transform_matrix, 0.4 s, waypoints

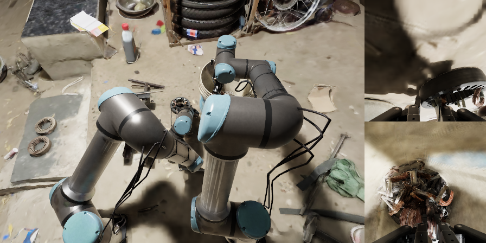R 608 -266 149, 0 0 -100, -87 50 0, 14. L 637 -115 22, 80 -14 -58, 34 91 25, 27. Camera -120 -47 1004, 56 -2 -83, -7 -100 -2
right matrix: -0.499 -0.866 -0.003 0.608 -0.866 0.499 0.001 -0.266 0.000 0.003 -1.000 0.149; gripper: 0.014
left matrix: -0.491 0.342 0.801 0.637 0.400 0.906 -0.141 -0.115 -0.774 0.252 -0.582 0.022; gripper: 0.027

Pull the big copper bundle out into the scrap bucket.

right matrix: -0.498 -0.867 -0.002 0.608 -0.867 0.498 0.001 -0.266 0.000 0.003 -1.000 0.143; gripper: 0.000
left matrix: -0.492 0.342 0.801 0.638 0.401 0.905 -0.140 -0.115 -0.773 0.252 -0.582 0.022; gripper: 0.000
